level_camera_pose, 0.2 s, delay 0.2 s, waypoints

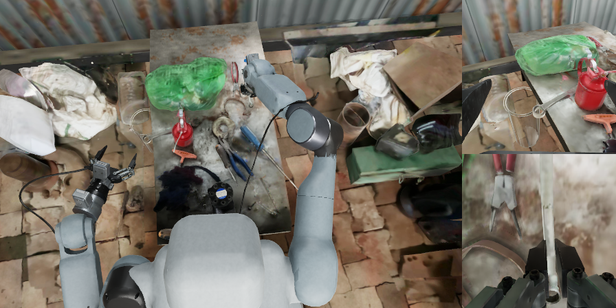R 83 1239 718, -4 96 29, 99 0 15, 9. L -353 1047 398, 25 27 93, 96 2 -27, 101. Camera 1276, 0 94 34, 100 0 0
R521810429496596529599500515009 L412762349525527593596502473101

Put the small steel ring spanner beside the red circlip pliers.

R521813431496596529599500516000
